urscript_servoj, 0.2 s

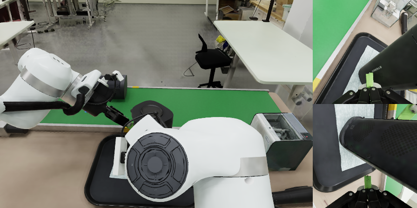R joints 20 -23 45 -148 -35 137 4, 298 -51 126, 63 -13 -76, 77 0 64, 0. L joints -13 -5 -9 -138 -70 127 85, 416 65 118, -10 -77 -63, -81 -31 50, 0. Camera -51 -4 576, 79 -1 -62, 0 -100 1
servoj([0.3512, -0.3998, 0.7776, -2.5760, -0.6089, 2.3849, 0.0718]) # right
rq_move(255) # right
servoj([-0.2351, -0.0929, -0.1508, -2.4001, -1.2208, 2.2219, 1.4860]) # left
rq_move(255) # left

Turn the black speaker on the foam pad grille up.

servoj([0.2484, -0.3331, 0.9581, -2.5164, -0.7833, 2.2446, 0.2299]) # right
servoj([-0.2416, -0.1168, -0.1382, -2.4656, -1.3982, 2.2364, 1.7116]) # left
